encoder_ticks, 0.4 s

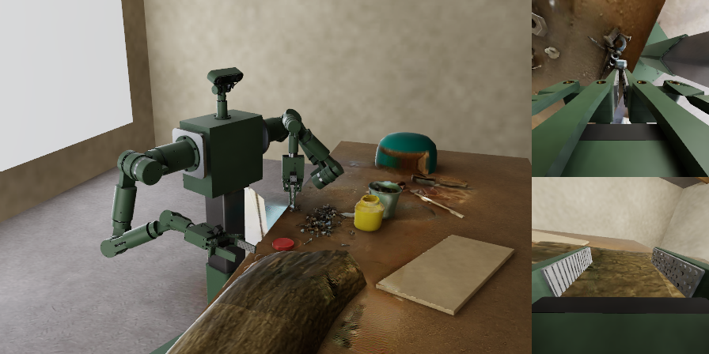R joints 86 -77 67 127 -30 -39 -153, 561 -401 131, 99 8 -7, 9 -99 14, 85. L joints -137 -95 161 -139 -72 135 -82, 255 208 18, -1 1 -100, -74 -68 0, 6. Torso joints 357. Base. Camera 1446 -1314 841, -62 70 -34, 75 66 0
3022,1168,2815,3488,1710,1604,312,85,493,965,3885,467,1224,3584,1113,6,357,0,0,2048

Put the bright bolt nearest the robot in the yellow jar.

3022,1168,2815,3488,1710,1604,312,85,461,953,3855,474,1168,3586,1088,0,357,0,0,2048
